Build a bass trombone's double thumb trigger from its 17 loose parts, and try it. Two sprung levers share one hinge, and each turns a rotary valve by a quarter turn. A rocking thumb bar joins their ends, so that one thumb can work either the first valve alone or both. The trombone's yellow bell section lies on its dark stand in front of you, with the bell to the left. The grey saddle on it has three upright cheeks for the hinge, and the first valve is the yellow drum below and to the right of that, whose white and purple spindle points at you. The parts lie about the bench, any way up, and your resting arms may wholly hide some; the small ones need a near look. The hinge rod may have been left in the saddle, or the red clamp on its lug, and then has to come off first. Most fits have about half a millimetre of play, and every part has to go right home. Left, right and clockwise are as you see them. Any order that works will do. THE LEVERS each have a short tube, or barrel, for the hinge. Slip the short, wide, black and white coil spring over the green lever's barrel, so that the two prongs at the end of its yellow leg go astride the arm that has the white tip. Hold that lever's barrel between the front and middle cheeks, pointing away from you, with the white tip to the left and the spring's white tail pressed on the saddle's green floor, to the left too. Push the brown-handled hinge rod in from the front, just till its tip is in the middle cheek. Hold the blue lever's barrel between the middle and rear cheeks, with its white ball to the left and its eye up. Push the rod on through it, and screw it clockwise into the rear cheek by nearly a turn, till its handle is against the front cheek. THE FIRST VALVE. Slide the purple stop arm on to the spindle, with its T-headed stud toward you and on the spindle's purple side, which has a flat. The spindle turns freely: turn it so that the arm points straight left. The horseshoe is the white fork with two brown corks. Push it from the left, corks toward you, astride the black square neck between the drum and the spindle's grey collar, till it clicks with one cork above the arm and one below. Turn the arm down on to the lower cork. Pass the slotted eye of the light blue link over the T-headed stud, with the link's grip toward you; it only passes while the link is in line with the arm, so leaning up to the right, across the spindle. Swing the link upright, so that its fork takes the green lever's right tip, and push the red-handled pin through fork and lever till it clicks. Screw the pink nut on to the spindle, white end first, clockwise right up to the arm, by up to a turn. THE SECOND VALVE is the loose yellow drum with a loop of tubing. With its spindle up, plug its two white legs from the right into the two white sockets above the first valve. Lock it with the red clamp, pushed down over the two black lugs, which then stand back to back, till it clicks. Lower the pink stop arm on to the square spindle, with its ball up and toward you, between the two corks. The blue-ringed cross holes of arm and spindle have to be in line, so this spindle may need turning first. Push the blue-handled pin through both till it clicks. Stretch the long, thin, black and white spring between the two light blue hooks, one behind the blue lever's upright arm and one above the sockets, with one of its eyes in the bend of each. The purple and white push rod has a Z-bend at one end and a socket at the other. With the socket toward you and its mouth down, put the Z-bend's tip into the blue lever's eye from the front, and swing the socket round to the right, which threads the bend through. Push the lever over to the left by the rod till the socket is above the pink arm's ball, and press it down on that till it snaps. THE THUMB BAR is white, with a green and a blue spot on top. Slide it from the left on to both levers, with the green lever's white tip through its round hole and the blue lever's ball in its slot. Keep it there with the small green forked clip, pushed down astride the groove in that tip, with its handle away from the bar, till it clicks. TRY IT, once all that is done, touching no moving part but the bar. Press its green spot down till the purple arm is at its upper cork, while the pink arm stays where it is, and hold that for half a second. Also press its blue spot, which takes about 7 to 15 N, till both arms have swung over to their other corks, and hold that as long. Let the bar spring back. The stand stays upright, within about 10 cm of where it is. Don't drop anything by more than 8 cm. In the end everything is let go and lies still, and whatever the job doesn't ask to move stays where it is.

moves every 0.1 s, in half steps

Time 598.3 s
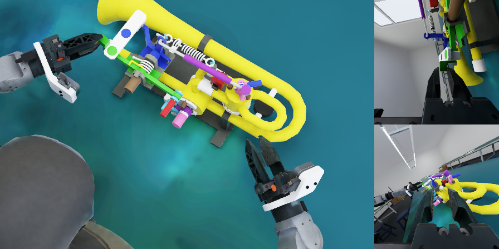C569 R527690318461484591577549541026e529682235 L461694366588510547484598508013e394677311

L495514503483500475490
L491522504477502467490
L493526504476502465490
L495528503479502466490
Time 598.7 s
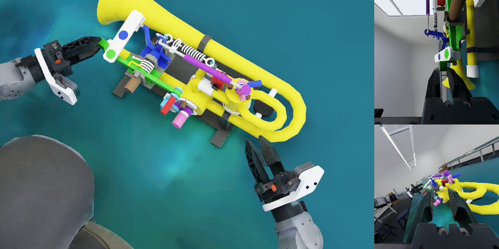C569 R527690318461484591577549541026e529682235 L459699367589500546502600496013e397682311

L495530503479500466490
L498530501485502474490
L499528498489502483490
L501520497494502492490
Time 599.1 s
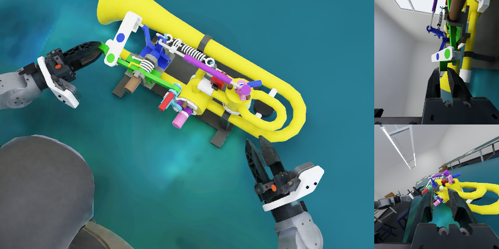C569 R527690318461484591577549541026e529682235 L459702367588489547519597487013e402687313

L503520496
L504522494
L504520494496502504490
L503524492496502509490
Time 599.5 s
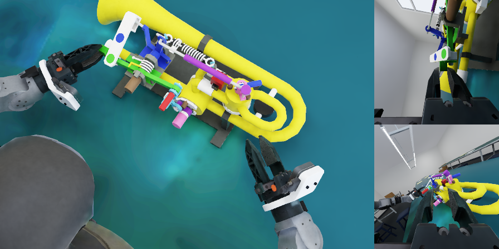C569 R527690318461484591577549541026e529682235 L459704367588488547520597486013e403687313

L503520492496502506490
L502526490496502509490
L502530490494504510490
L502528490493504508490
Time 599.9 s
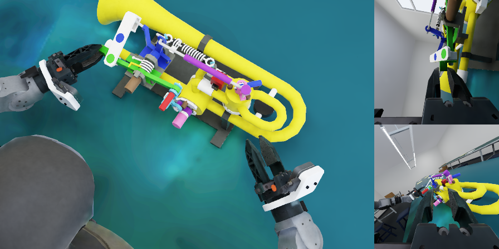C569 R527690318461484591577549541026e529682235 L459704367588488547520597486013e403687313

L502526490493502508490
L500526491496502509490
L502524490496502509490
L502526490496502509490
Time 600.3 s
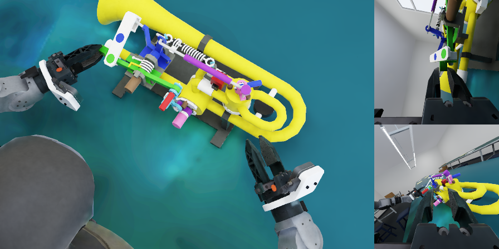C569 R527690318461484591577549541026e529682235 L459704367587488547520597486013e403688313

L502526490496502509490
L502526490496504509490
L502526490494504510490
L500520496493496508490
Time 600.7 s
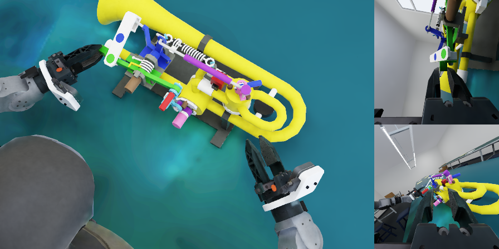C569 R527690318461484591577549541026e529682235 L459704367588488547520597487013e403688313

L501512502494490505490
L502510504493486504490
L502512504494488505490
L502518499493492508490
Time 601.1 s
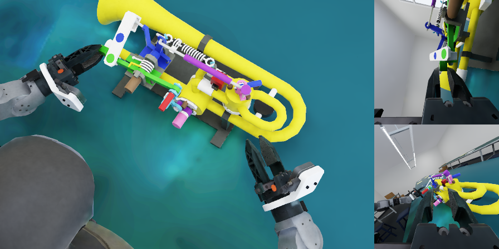C569 R527690318461484591577549541026e529682235 L459704367584489553521597485013e400688310

L503524496494498510490
L504530494494500510490
L503534492492502511490
L502538490493502513490
L501542488491502513490
L501540488491502513490
L502540490491502513490
L502540490491502513490
L502540490491502513490
L502540490491502513490
L502540490491502513490
L502540490491502513490
L502540490491502513490
L501526493496500515490
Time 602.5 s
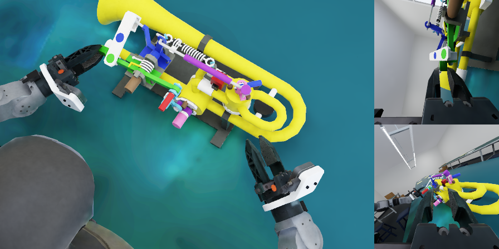C569 R527690318461484591577549541026e529682235 L459704367584490554521597485013e400688310

L500514496501498520490
L501502497504498521490
L500492500504496518490
L499482503507496514490
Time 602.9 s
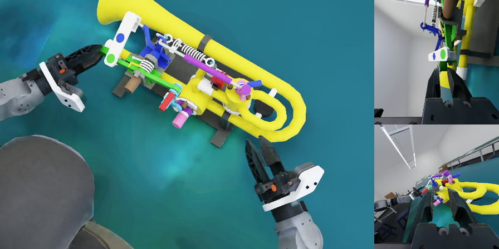C569 R527690318461484591577549541026e529682235 L459704367584496554512599488013e397687309

L498472505509496513490
L500466504514498520490
L501462502520498526490
L503458501523498529490
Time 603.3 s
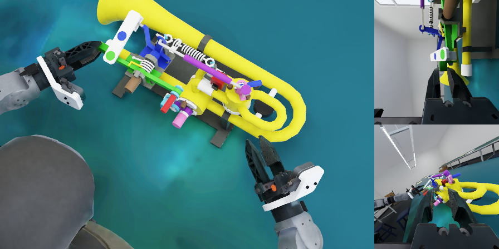C569 R527690318461484591577549541026e529682235 L459700367584506555496600496013e394682308

L504458500524496530490
L504468500516498519490
L503480501510498506490
L500488504
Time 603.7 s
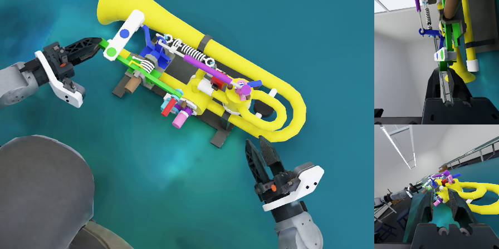C569 R527690318461484591577549541026e529682235 L460697366582511556485599503013e392679308

L499488503
L499490503
L499488503
L499490503
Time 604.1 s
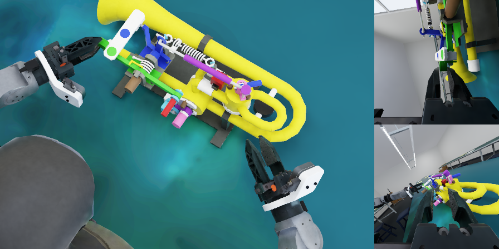C569 R527690318461484591577549541026e529682235 L460696367582510556485599504013e392679308

L499492503
L499496503
hold
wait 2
L499500503500500500514
